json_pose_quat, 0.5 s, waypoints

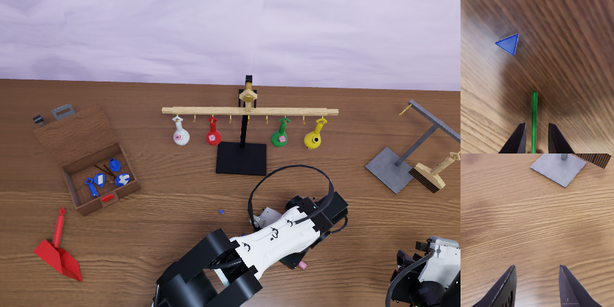R 202 -300 183, 76 -15 -63, -20 -98 -1, 29. L 248 -95 25, 0 -2 -100, 79 -61 1, 18. Camera 66 59 849, 47 -1 -88, 1 -100 2
{"right": {"position": [0.202, -0.300, 0.183], "rotation": [0.038, 0.898, -0.091, 0.428], "gripper": 0.029}, "left": {"position": [0.248, -0.095, 0.025], "rotation": [0.010, 0.898, 0.440, -0.005], "gripper": 0.018}}

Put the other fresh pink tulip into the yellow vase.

{"right": {"gripper": 0.030}, "left": {"position": [0.246, -0.090, 0.012], "rotation": [-0.007, 0.899, 0.438, -0.004]}}
